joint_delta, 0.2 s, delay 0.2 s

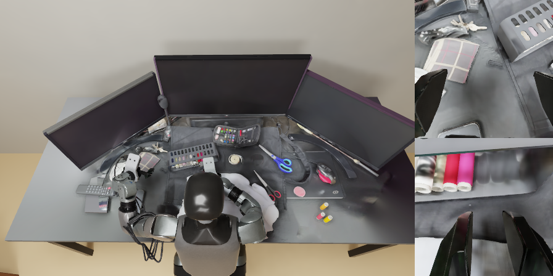R joints -53 -12 43 3 66 37 -57, 347 14 59, 78 13 -62, 18 -98 3, 25. L joints -21 55 37 -23 -5 83 -67, 282 298 172, 73 -25 -63, -30 -95 4, 82. Camera -188 -16 1130, 55 4 -83, 5 -100 -1

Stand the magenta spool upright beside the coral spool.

R496535516522467462498499 L500500500500500500500501
